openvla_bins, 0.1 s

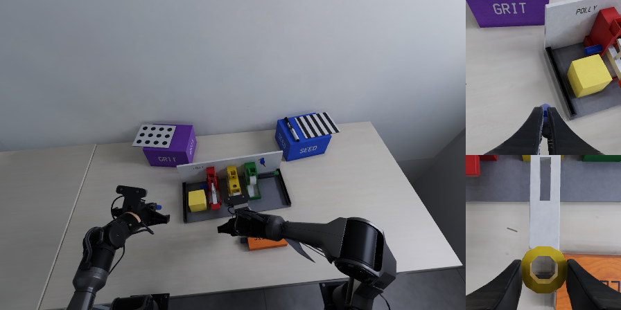R 31 242 810, -2 31 95, 99 -15 7, 37. L -251 162 735, 13 -10 99, 99 11 -12, 5. Camera 874, -3 -62 -79

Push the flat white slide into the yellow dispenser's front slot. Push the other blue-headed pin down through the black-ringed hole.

128 127 129 127 128 127 27 128 128 128 128 128 128 0
